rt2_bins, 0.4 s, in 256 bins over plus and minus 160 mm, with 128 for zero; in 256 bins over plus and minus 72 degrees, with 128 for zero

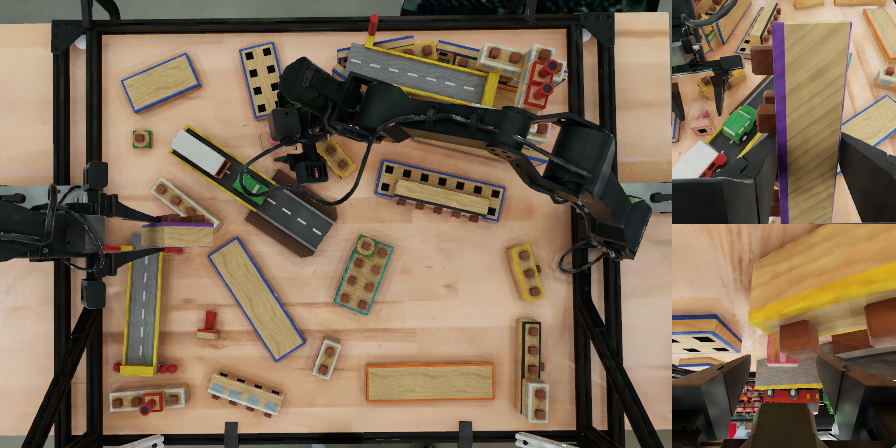R 159 99 34, -11 69 -71, -99 -16 0, 59. L -2 246 207, -2 -81 -59, -100 1 2, 32. Camera -3 -2 851, 2 0 -100, -1 -100 0

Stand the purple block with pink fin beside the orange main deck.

0 126 134 121 128 128 128 79 128 128 128 128 128 128 255
